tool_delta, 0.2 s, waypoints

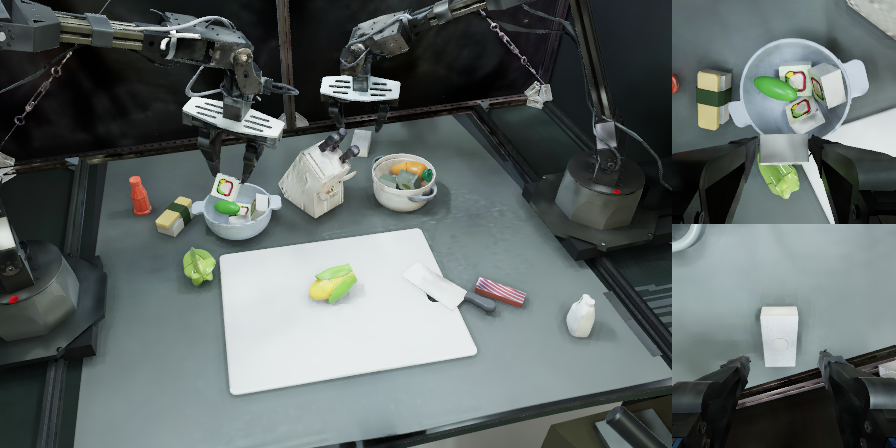R 49 653 1054, 3 96 29, -99 -2 16, 62. L -173 576 782, -16 99 5, 96 17 -23, 37. Camera 708, 0 66 75, 100 0 0

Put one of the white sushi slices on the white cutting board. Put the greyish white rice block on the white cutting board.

R499498504501500501501 L500500500500500500488
